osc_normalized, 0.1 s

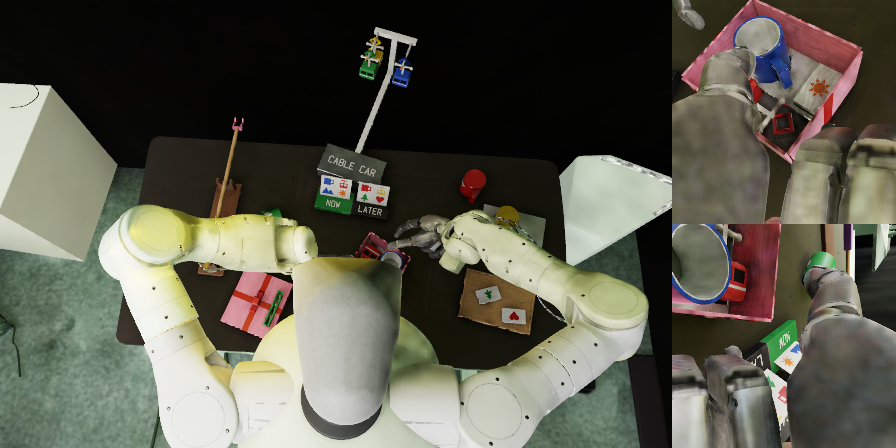R 394 -122 112, -27 84 -48, -56 27 78, 74, tips -41 -54 204, -40 -139 204, -16 -76 100, 4 -80 92, 22 -87 79. L 300 -9 130, 6 -94 -34, -58 25 -77, 74, tips -45 64 199, -44 152 197, -12 79 98, 5 80 91, 25 86 80. Camera 5 4 1310, 34 2 -94, 4 -100 -1

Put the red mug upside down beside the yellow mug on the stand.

[0.065, -0.025, -0.007, -0.029, -0.055, 0.006, -0.60, 0.000, 0.000, 0.000, 0.000, 0.000, 0.000, 0.000, 0.000, 0.000, 0.000, 0.000, 0.000, 0.000, 0.000, 0.000, 0.000, 0.000, 0.000, 0.000, 0.000, 0.000, -0.61, 0.000, 0.000, 0.000, 0.000, 0.000, 0.000, 0.000, 0.000, 0.000, 0.000, 0.000, 0.000, 0.000, 0.000, 0.000]
